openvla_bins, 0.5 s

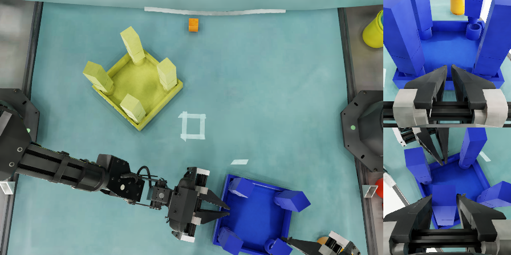R 167 228 493, -52 -23 82, 60 -78 16, 30. L 70 186 603, 91 29 29, -23 95 -21, 5. Camera 668, 1 -21 -98

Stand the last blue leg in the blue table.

129 132 130 131 128 125 64 128 128 128 127 128 128 18
